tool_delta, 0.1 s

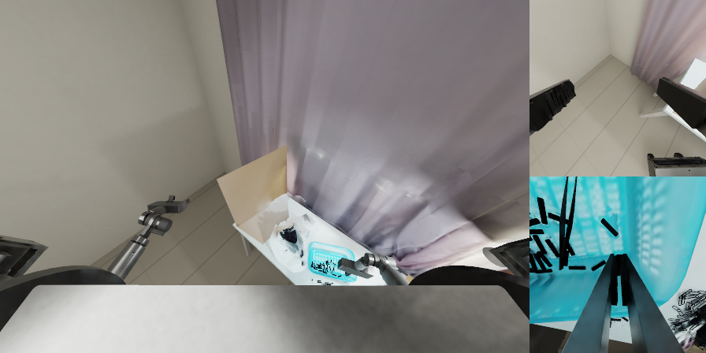R 502 1191 246, 1 100 0, 95 -1 -32, 4. L -528 874 574, 0 67 74, 100 0 -1, 96. Base. Camera 1237, -1 75 66, 100 1 0

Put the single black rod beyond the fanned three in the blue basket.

R505491519501500494496 L500500500500500500499 B500500500
